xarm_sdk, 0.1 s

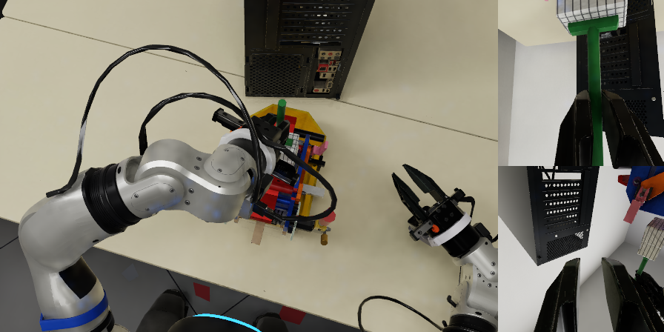R 368 -171 224, 55 83 11, -82 56 -12, 17. L 335 13 357, 76 -18 -62, 22 98 -1, 9. Camera 81 -28 942, 31 10 -95, 30 -96 0
right.set_servo_cartesian([367.6, -171.0, 224.4, -46.2, 80.7, 10.0])
right.set_gripper_position(174)
left.set_servo_cartesian([335.2, 12.9, 356.6, -179.2, 51.4, 168.1])
left.set_gripper_position(96)

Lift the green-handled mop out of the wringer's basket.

right.set_servo_cartesian([367.6, -171.1, 224.3, -46.2, 80.7, 10.0])
right.set_gripper_position(168)
left.set_servo_cartesian([358.5, 43.2, 371.8, -170.7, 54.8, 176.0])
left.set_gripper_position(0)
